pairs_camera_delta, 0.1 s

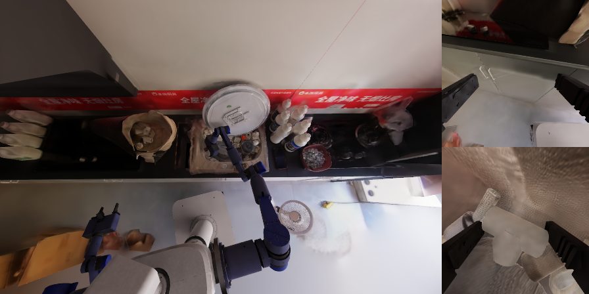R -98 42 1196, -25 52 82, -45 -81 38, 65. L -675 367 866, -21 -63 75, 97 -24 7, 82. Base. Head -28 47. Camera 1050, 0 -29 -96

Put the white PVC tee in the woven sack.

R: position x=-5 y=-2 z=-11 rotation rx=+0.0 ry=-0.2 rz=+0.0 grip=-4 | L: rotation rx=+0.0 ry=+0.0 rz=+0.1 | head pan=+0.1 tilt=+0.0
